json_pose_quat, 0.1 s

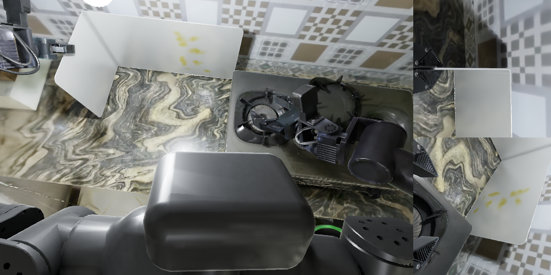R 393 -141 314, 62 49 -61, 62 -79 -1, 86. L 543 514 326, 61 -4 -79, -8 -100 -1, 3. Camera 86 10 959, 28 2 -96, 9 -100 0
{"right": {"position": [0.393, -0.141, 0.314], "rotation": [0.147, -0.848, -0.293, -0.416], "gripper": 0.086}, "left": {"position": [0.543, 0.514, 0.326], "rotation": [0.010, 0.945, -0.038, 0.324], "gripper": 0.003}}

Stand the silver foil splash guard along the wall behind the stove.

{"right": {"position": [0.395, -0.157, 0.312], "rotation": [0.141, -0.853, -0.287, -0.413]}, "left": {"position": [0.543, 0.498, 0.327], "rotation": [0.012, 0.945, -0.040, 0.325], "gripper": 0.000}}
